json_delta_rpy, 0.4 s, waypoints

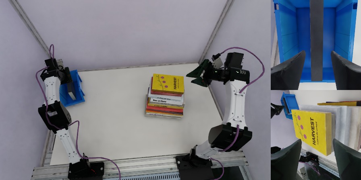R 364 -303 337, 65 54 -54, -15 -61 -78, 56. L 551 459 144, 62 15 -77, 24 -97 0, 45. Camera -101 14 976, 54 -2 -84, -7 -100 -2

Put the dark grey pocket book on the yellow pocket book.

{"left": {"position": {"x": -0.9, "y": 2.3, "z": -33.8}, "rotation": {"roll": 0.2, "pitch": 0.3, "yaw": 0.0}, "grip": 0.50}}
